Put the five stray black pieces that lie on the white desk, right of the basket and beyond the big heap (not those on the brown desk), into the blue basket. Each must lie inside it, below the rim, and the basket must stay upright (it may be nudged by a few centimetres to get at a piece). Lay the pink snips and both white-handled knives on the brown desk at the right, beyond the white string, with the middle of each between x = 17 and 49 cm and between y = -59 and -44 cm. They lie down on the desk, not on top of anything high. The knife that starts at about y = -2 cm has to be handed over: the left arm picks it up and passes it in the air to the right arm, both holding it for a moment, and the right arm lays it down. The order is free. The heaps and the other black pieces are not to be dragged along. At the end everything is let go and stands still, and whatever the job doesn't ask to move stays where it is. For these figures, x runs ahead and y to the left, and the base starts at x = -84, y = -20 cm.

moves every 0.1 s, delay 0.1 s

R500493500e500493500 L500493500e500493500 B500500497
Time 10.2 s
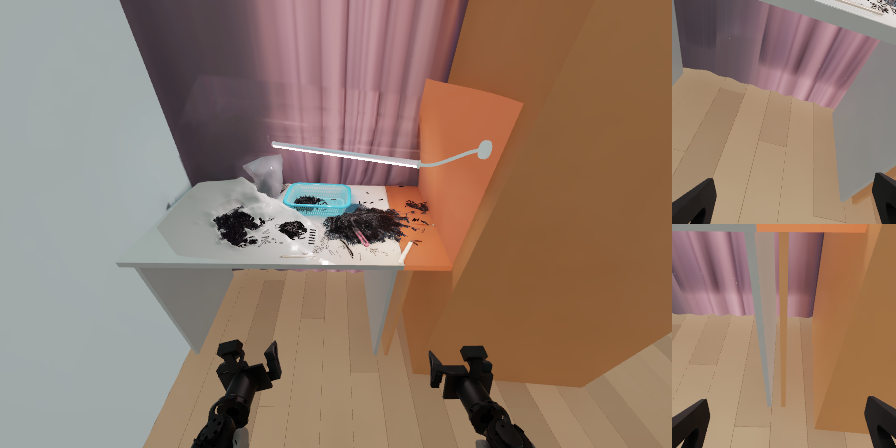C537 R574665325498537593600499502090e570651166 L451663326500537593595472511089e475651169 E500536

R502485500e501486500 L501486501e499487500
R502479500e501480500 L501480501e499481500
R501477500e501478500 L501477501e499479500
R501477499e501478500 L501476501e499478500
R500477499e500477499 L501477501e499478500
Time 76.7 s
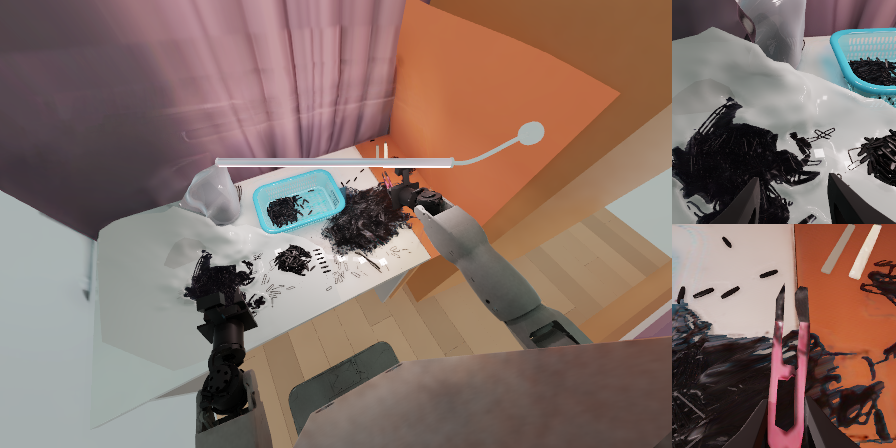C559 R553669393475560576595498532020e612643253 L437647290468537587594500534038e496639142 E474558

R481498588495521502490e418498572
R474502593493521502490e413489581
R469505599492522501490e407477591
R465508605490522501490e402463601
R461509612489523501490e395446611
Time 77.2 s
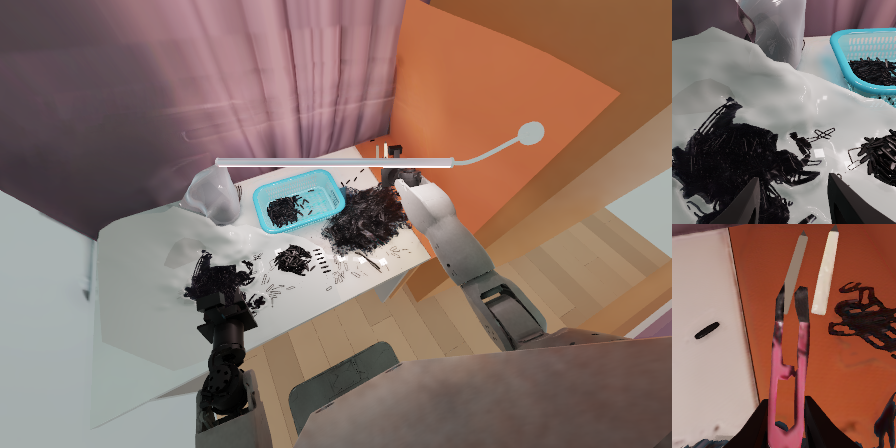C559 R551674418493565575599498511020e590642274 L437647290468537587594500534038e496639142 E474558

R461512608489522501490e399436611
R461515604489520501490e402425611
R463518591490517501490e413425601
R466521578491514501490e423426592
R470518565492511501490e434431579
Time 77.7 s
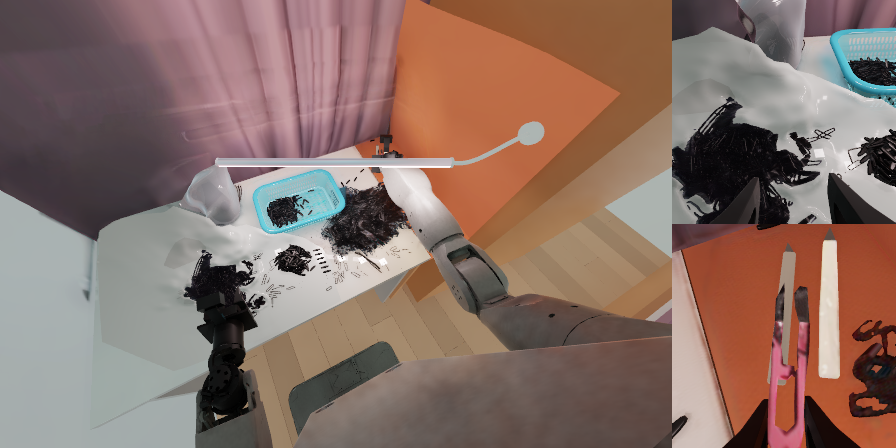C559 R548681435502571571600499498020e575634292 L437647290468537587594500534038e496639142 E474558

R474514552494508501490e445438566
R478508540495506501490e457448553
R481503529497504501490e468458539
R485499518498502502490e479472525
R488496508e490486510
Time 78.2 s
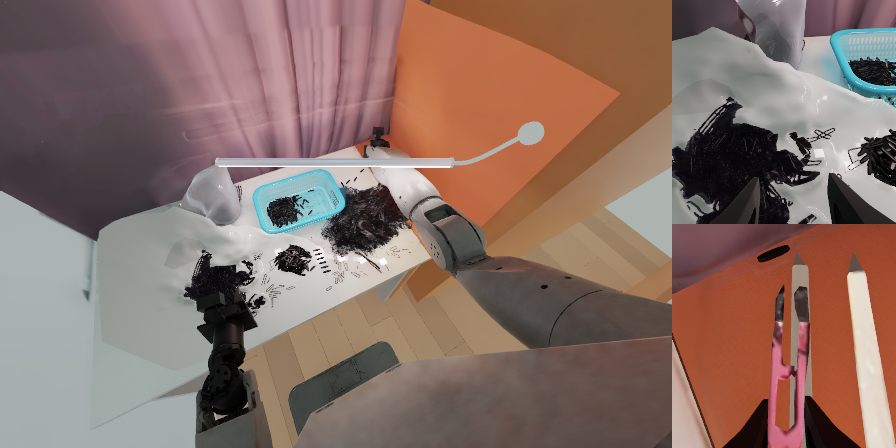C559 R543684449508574566600498490020e563621308 L437647290468537587594500534038e496639142 E474558

R492496502
R494497501
R494497501
R494496501
R494497501
R495497501
R496497501
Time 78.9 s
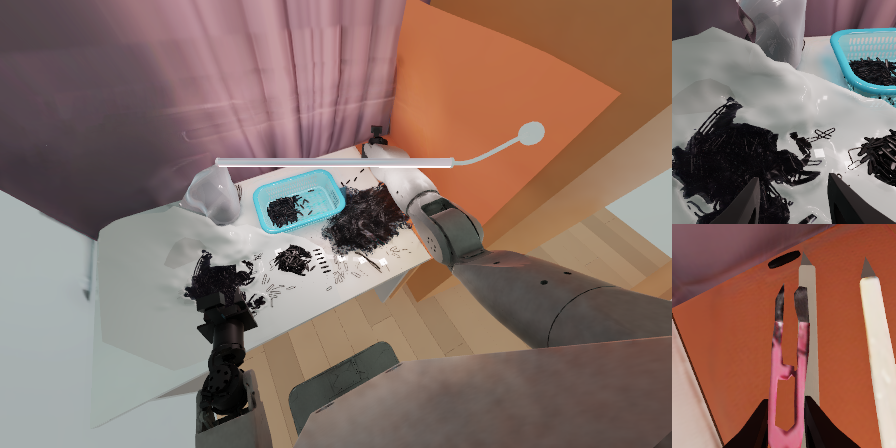C559 R542684450507574567600499490020e561618310 L437647290468537587594500534038e496639142 E474558

R497497501
R498497501
R498498500
R498497500
R499498501
hold
R502498501
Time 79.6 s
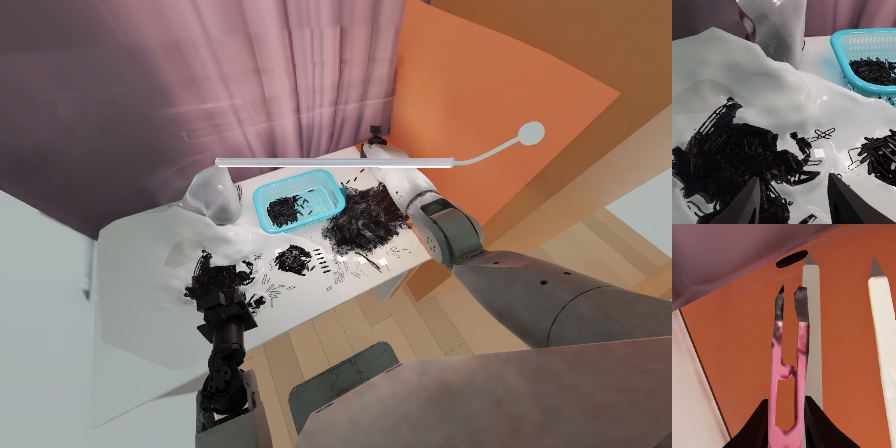C559 R541684449506574567600500491020e560618310 L437647290468537587594500534038e496639142 E474558

R502498500
R502498500
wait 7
R498498500
R497497499
R493496500
R489498499
R488498501
R490502500
R493503499
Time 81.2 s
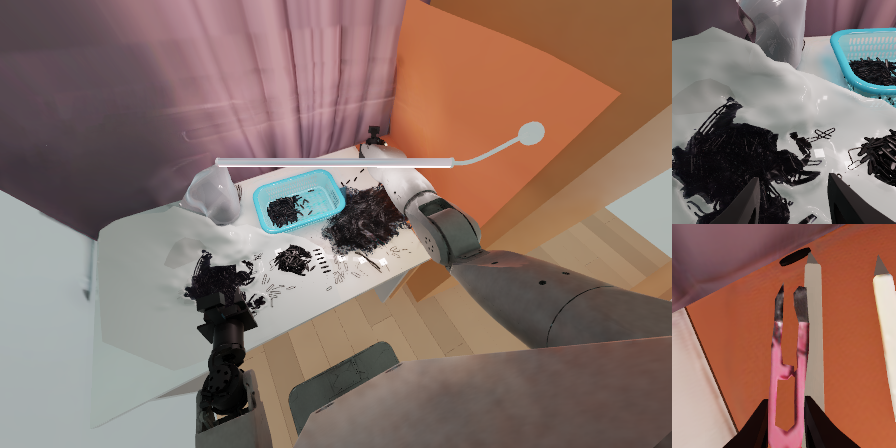C559 R539684449507574567600499490020e559618310 L437647290468537587594500534038e496639142 E474558

R495502499
R496501499
R496501499
R496501499
R496500499
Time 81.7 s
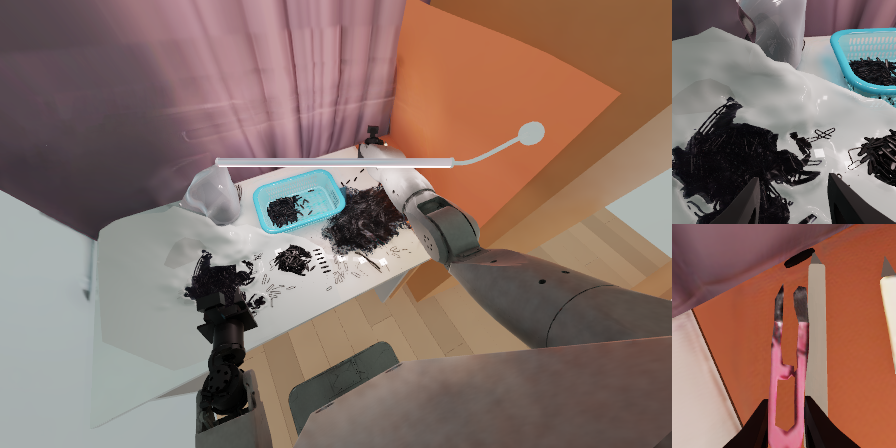C559 R539684450507574567600499490020e559617310 L437647290468537587594500534038e496639142 E474558

R497500499
R497501499
R497500499
R498500499
hold
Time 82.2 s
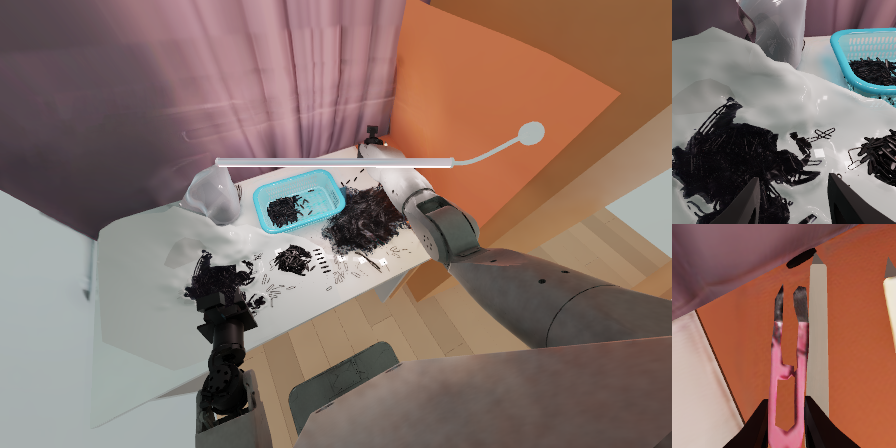C559 R538685450507574567600500491020e558617311 L437647290468537587594500534038e496639142 E474558

hold
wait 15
R499501499500500500514
R499503499500500500510
R500494498502500499507
R503486496505501499500
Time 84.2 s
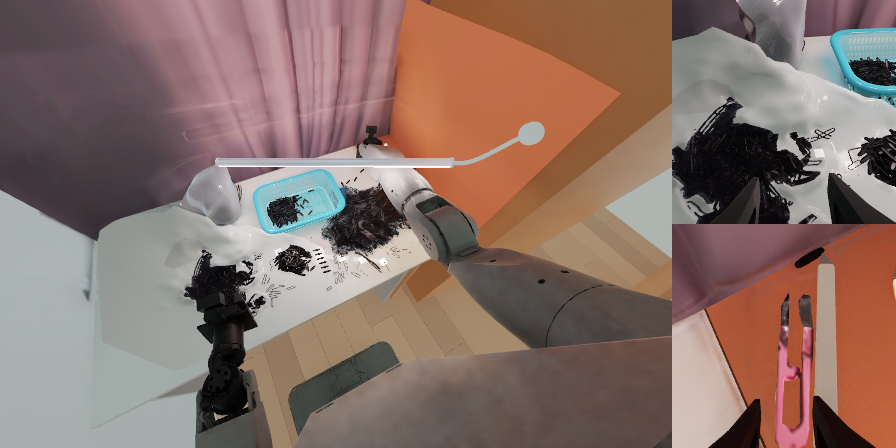C559 R536684449505574568600500492030e560620307 L437647290468537587594500534038e496639142 E474558

R504474491509500499500
R505474495509500498500
R506464495511500498500
R513463475513497499500
R517457457514493500500
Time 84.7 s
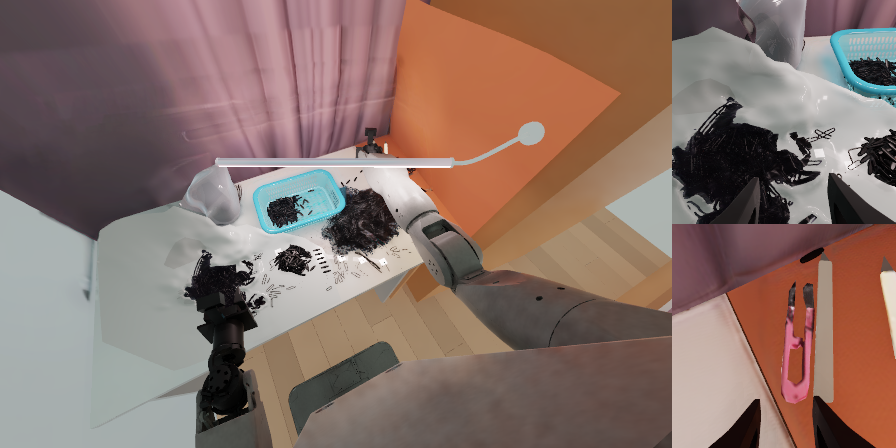C559 R534673441502564577600502496030e567631295 L437647290468537587594500534038e496639142 E474558

R527471438512490500500e562543430
R532479422511487499500e574541420
R532476410512484500500e584536412
R532471401513482500500e593529406
R532466391514480500500e601521399
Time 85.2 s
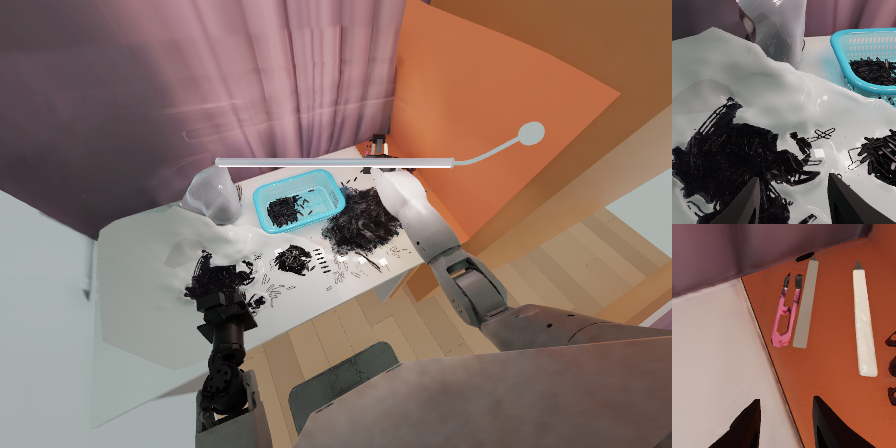C559 R541671422493557582600502507030e583642276 L437647290468537587594500534038e496639142 E474558

R532463381514478501500e607512393
R529462378514478501500e606504392
R524463387513480501500e595499401
R520460386514480501500e593492401
R516460396513482501500e583488411
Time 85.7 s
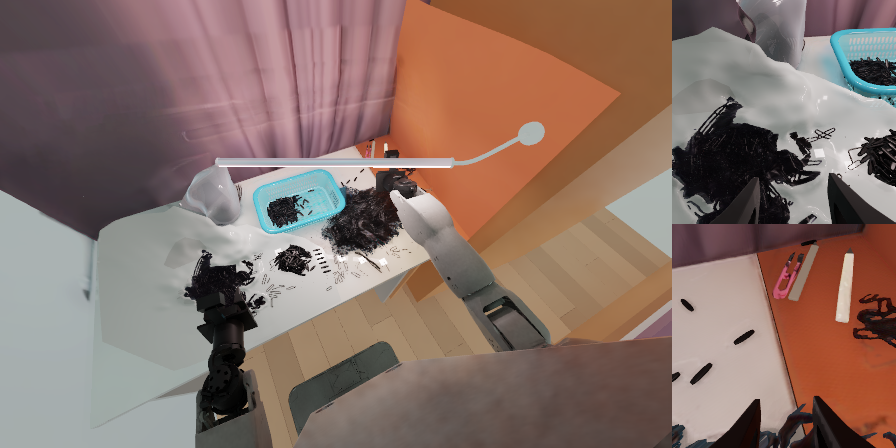C559 R547668403483552584598502519030e599646257 L437647290468537587594500534038e496639142 E474558

R513457395513482502500e580483411
R510460407512484501500e569482422
R507458407513485502500e566477422
R505461420512487502500e555478434
R502458419512488502500e551475432
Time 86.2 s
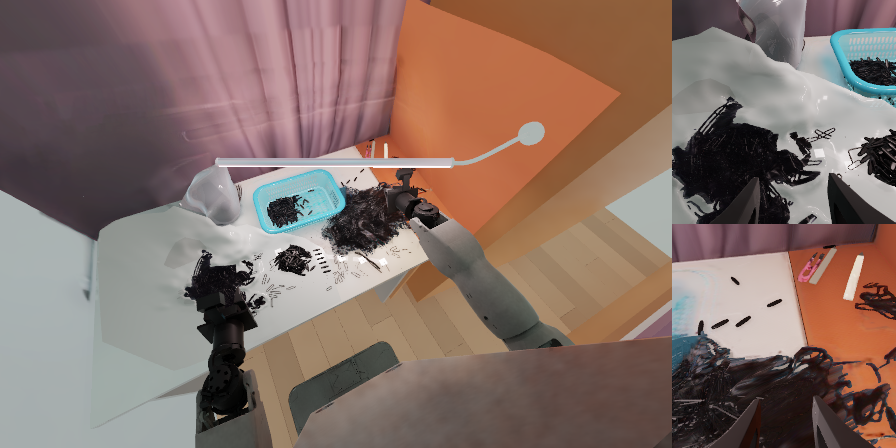C559 R549660377469543585594503533030e617643235 L437647290468537587594500534038e496639142 E474558

R501462434511491502500e540478446
R499461433511491502500e537475445
R499467449509493502500e528480458
R498466449510494502500e525478457
R499474466508497501500
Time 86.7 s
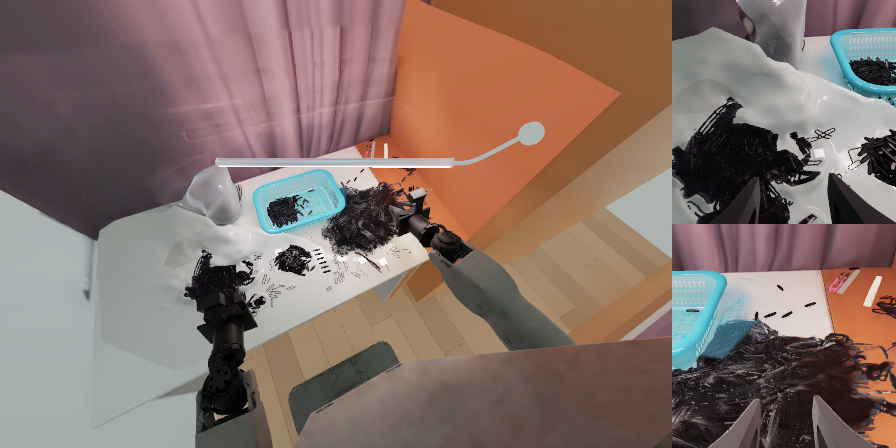C559 R548650354459532585590502543030e627636217 L437647290468537587594500534038e496639142 E474558

R497474465507497502500
R498477477506498502500
R496473475508497502500
R498475470508497502500
R498476473507497502500
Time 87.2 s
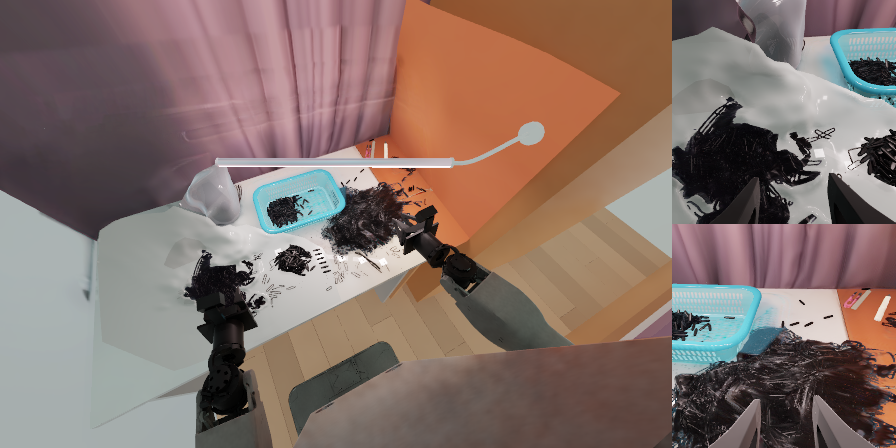C559 R546641337452523585587501549030e634629204 L437647290468537587594500534038e496639142 E474558

R498482480505498501500
R500488493504500500500
R500488501504500500500
R500487504503500500500
R500488504503500500500
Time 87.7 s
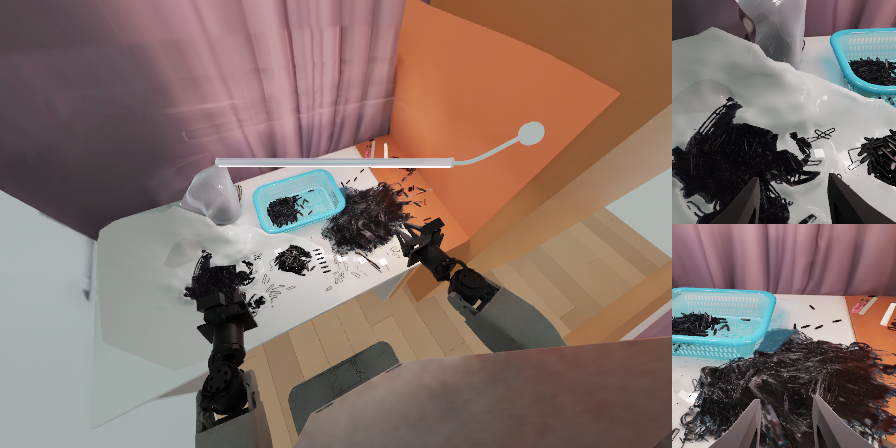C559 R546641333451523584587501550030e636625198 L437647290468537587594500534038e496639142 E474558

R499488504504500500500
R499489503503500500500
R499491503
R499493502
R500496502
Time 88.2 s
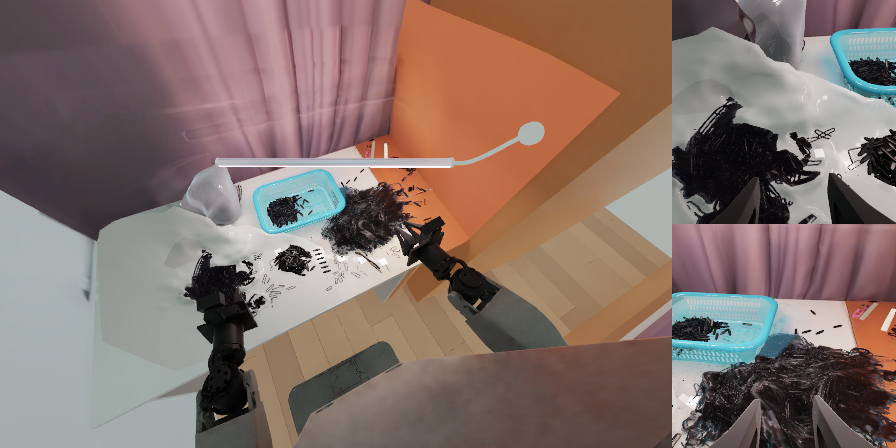C559 R545639333451521585587501550030e636625199 L437647290468537587594500534038e496639142 E474558

R500498500
R500498500
R501498501
hold
Re497500497
Re496500497
hold
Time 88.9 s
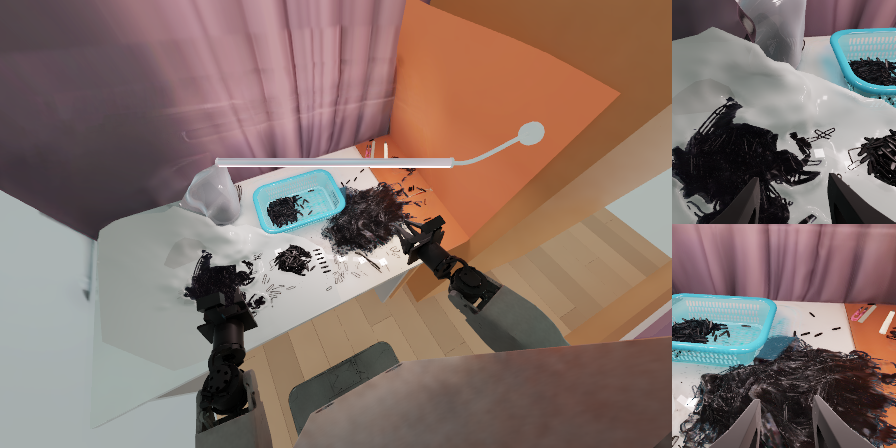C559 R546638333451520585587500550030e636625199 L437647290468537587594500534038e496639142 E474558

hold
hold
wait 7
R500492500e499492499 L500492500e500492500
R500485500e499485499 L500485500e500485500
R500479500e499480499 L500479500e500480500
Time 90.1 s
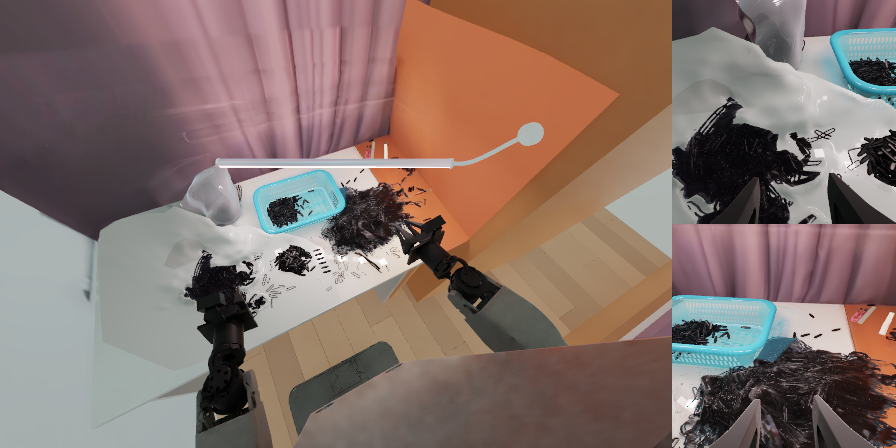C559 R546636333451520585587500550030e635623198 L437645290468538587594500534038e496637142 E474558

R500478500e500478500 L501477500e500478500
R500478499e500477500 L501477500e500478500
R500477499e500477500 L500478500e500477500
R500477499e500477500 L500478500e500477500
R499477500e500477500 L500477500e500477500
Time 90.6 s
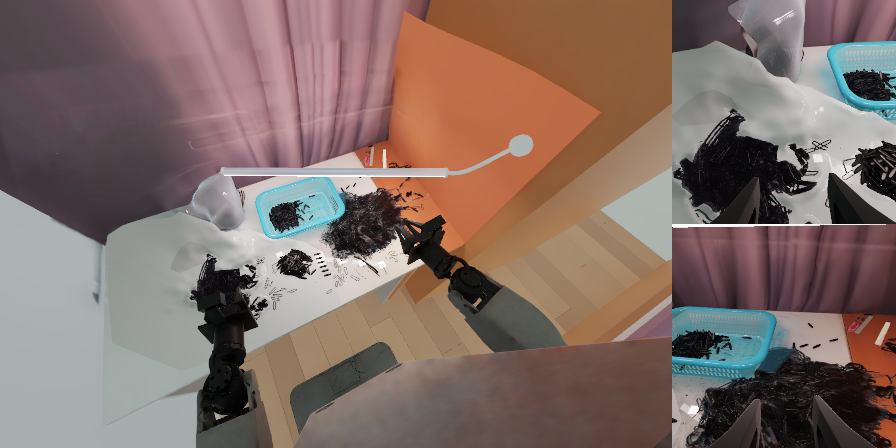C558 R544634334451520585587500550030e633622199 L436644290468538587594500534038e494636143 E474558

R499478500e500477500 L499477500e500478500
R500479500e500477500 L500477500e500478500
R500478500e500478500 L500478500e500478500
R500478500e500477500 L499478500e500478500
R500478500e500477500 L500477500e500478500
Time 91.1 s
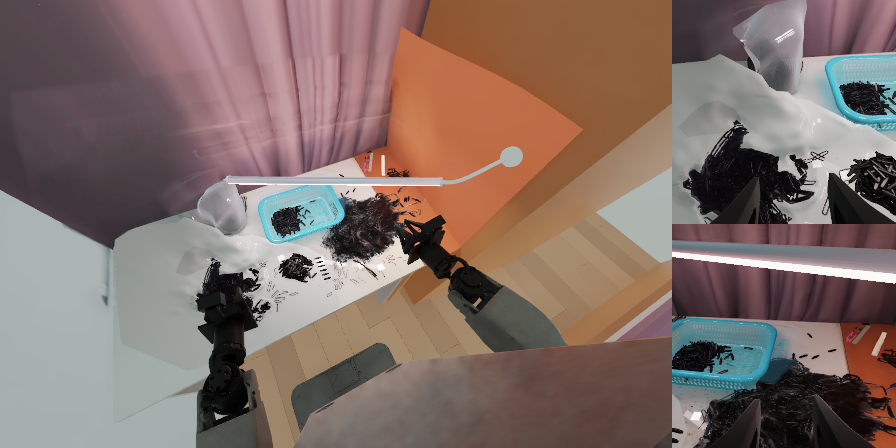C559 R544639331451520585587500550030e634627196 L436648287468538587594500534038e495640140 E474558

R500478500e500477500 L500477500e500478500
R500477500e500477500 L499477500e500478500
R501478500e500477500 L500478500e500478500
R500478500e500477500 L500477500e500478500
R500478500e500477500 L500477500e500478500
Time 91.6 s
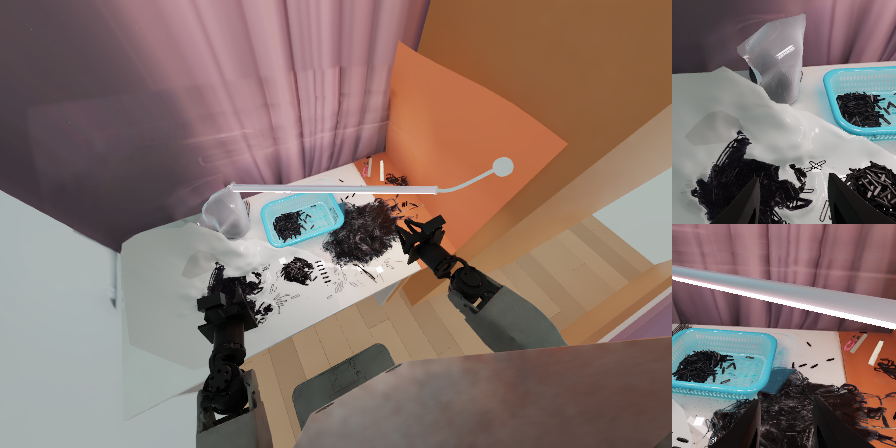C559 R544634334451520585587500550030e634622198 L436644290468538587594500534038e495635142 E474558

R500478500e500477500 L500478499e500478500
R500478500e500477500 L500478499e500478500
R500478500e500477500 L499478500e500478500
R500478500e500477500 L499478500e500478500
R500478500e500477500 L500477500e500478500
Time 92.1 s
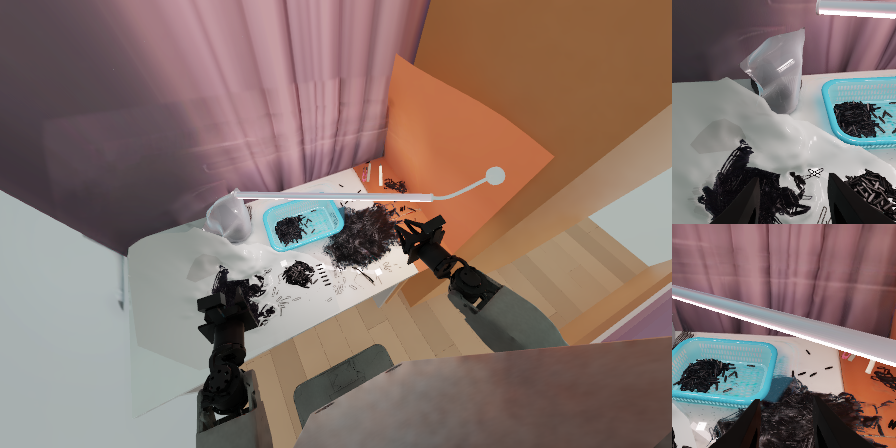C559 R545638336451520585586500550030e635626201 L437648291468538587594500535038e496640144 E474558

R500477500e500477500 L500477500e500478500
R500480500e500480500 L500481500e500481500
R500488500e500487500 L500488500e500488500
R500494500e500493500 L500493500e500494500
R500497500e500497500 L499497500e500497500
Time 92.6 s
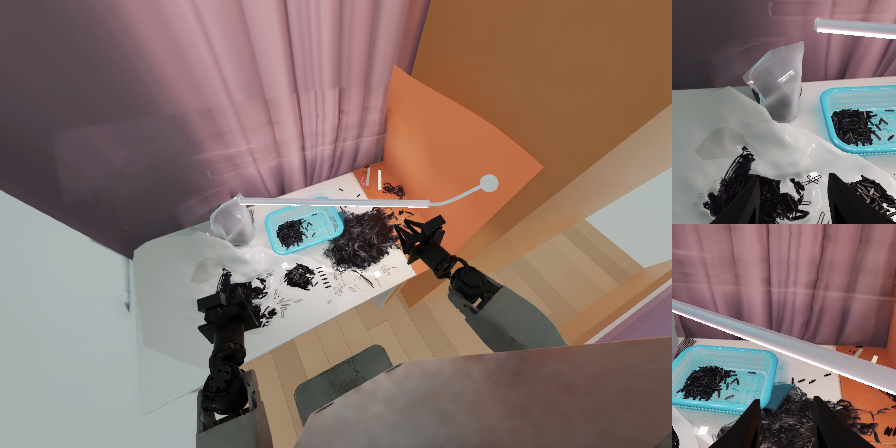C560 R541634330452520585587500549030e629622194 L432643286469538587594500534038e490635139 E474558

Re500498500 Le500498500
Re500498500 Le500499500
hold
L500498500
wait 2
B505503504
B510505507
B514506511
B517508512
B518508512
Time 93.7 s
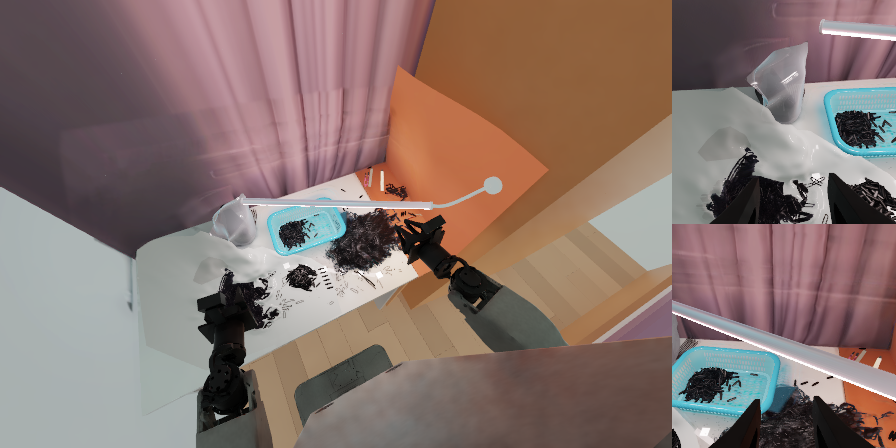C558 R545638337450520584586500551030e636626203 L438647292467538587594500535038e498639145 E474558

B518508513
B518508513
B518508513
B518508512
B518508512
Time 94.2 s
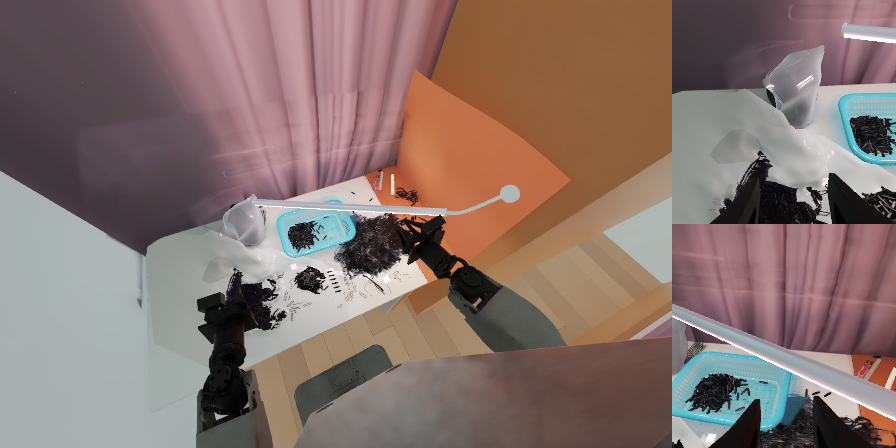C559 R543638335450520584586500551030e634626201 L435648290467538587594500535038e496640143 E474558

B518508512
B518508512
B518508513
B518508513
B518508512
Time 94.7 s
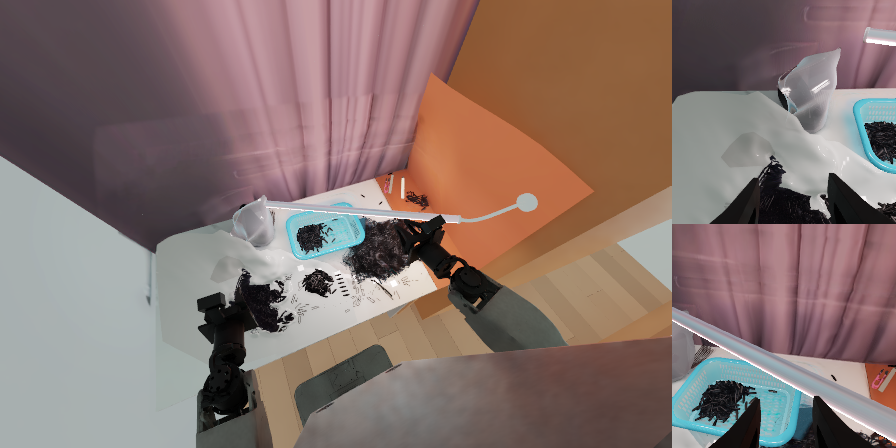C559 R542638337450520584586500551030e633626202 L434647292468538587594500535038e494639145 E474558

B518508512
B518508512
B518508513
B518508513
B518508513
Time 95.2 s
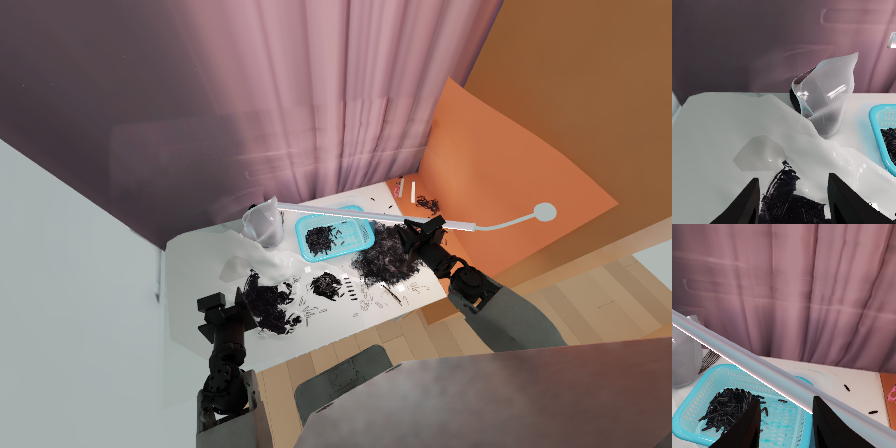C559 R542636333451520585587500550030e632624198 L434646289468538587594500534038e493637142 E474558

B518508512
B518508512
B518508512
B518508513
B518508513
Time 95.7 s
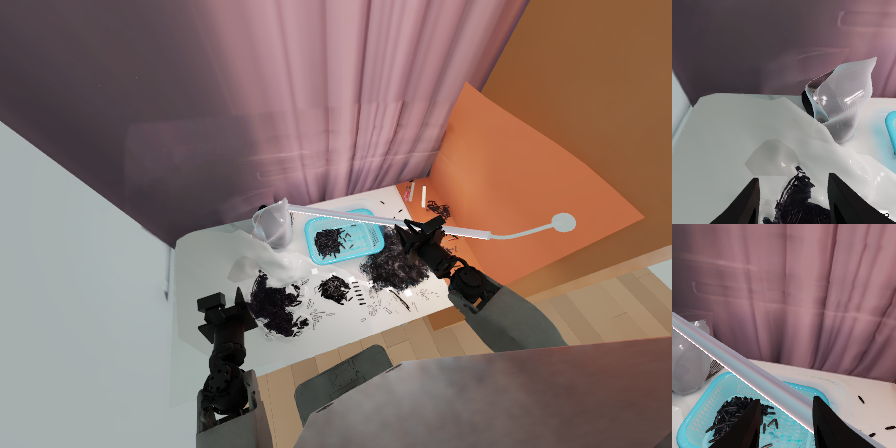C559 R545637334451520585586500550030e636625199 L438646289468538587594500535038e497638142 E474558

B518508513
B518508513
B518508512
B518508512
B518508512
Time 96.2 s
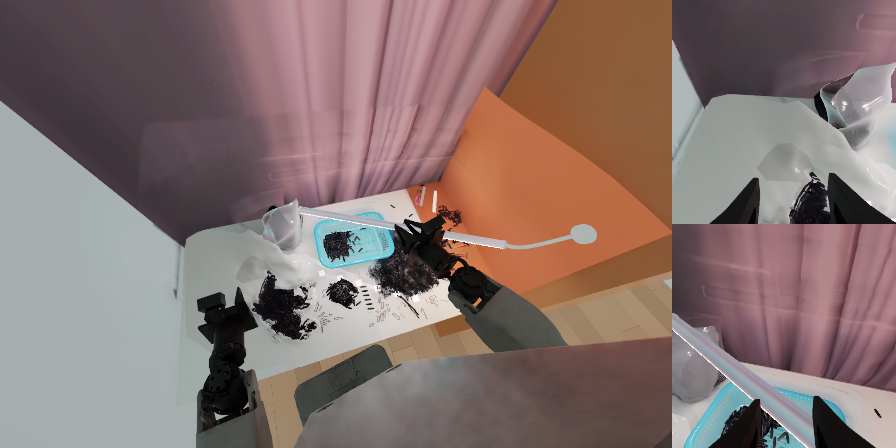C559 R541636336450520584586500552030e633624203 L434646290467538586593500536038e495637144 E474558

B518508512
B518508513
B518508513
B518508513
B518508512
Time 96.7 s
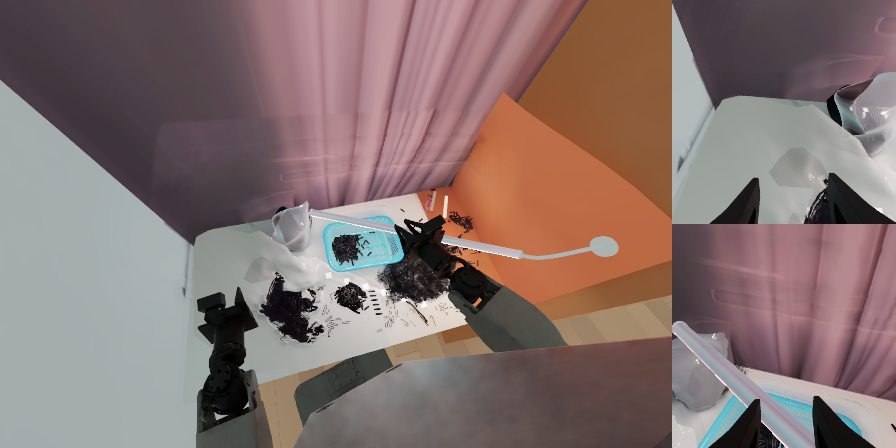C559 R545637334450520584586500551030e637625200 L438646289467538587593500536038e499638142 E474558

B518508512
B518508512
B518508513
B518508513
B518508513
